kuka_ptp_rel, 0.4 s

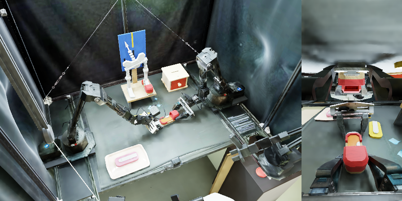R joints 4 24 74 0 -80 0, -29 -131 33, -8 94 -33, 100 8 -1, 50. L joints -10 24 33 -37 -23 24, -38 -30 9, 8 -78 -62, 100 10 0, 51. Camera -826 349 1153, 63 -26 -73, -38 -92 0

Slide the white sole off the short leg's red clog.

R: PTP_REL {A1 -0.03, A2 0.12, A3 -0.01, A4 -0.03, A5 -0.06, A6 0.00}
R: GRIP(30.3)
L: PTP_REL {A1 -3.68, A2 -5.76, A3 12.03, A4 1.39, A5 -6.16, A6 -5.01}
L: GRIP(43.8)
